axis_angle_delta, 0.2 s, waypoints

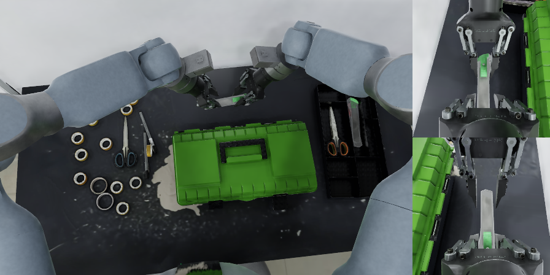R 548 -148 66, -5 46 -88, 100 9 -1, 28. L 543 -93 92, 4 -46 -89, -100 -8 0, 34. Camera 145 -18 1014, 30 -3 -95, -11 -99 0

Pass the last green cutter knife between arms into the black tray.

right gripper: 0.0
left position: 0.0 0.3 0.4; rotation: -0.17 0.00 0.98 0.2; gripper: 3.4
